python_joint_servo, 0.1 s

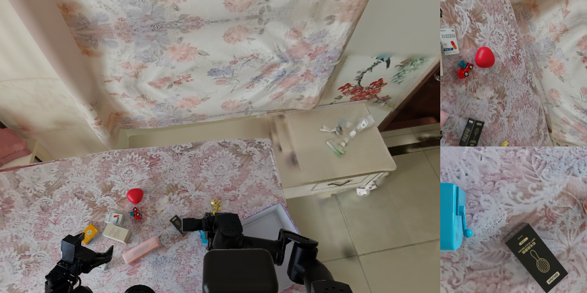R joints -33 -8 77 -97 28 72 63, 318 79 49, -1 24 -97, 100 8 1, 107. L joints 35 8 55 -142 -1 47 -74, 255 438 251, 76 -30 -58, -37 -93 0, 107. Camera 24 41 1359, 47 -1 -88, 0 -100 1
right.servo_j([-0.581, -0.146, 1.342, -1.701, 0.489, 1.252, 1.102])
right.gripper.move(0.107)
left.servo_j([0.606, 0.142, 0.961, -2.476, -0.018, 0.819, -1.286])
left.gripper.move(0.107)

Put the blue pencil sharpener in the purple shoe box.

right.servo_j([-0.550, -0.130, 1.327, -1.643, 0.478, 1.206, 1.064])
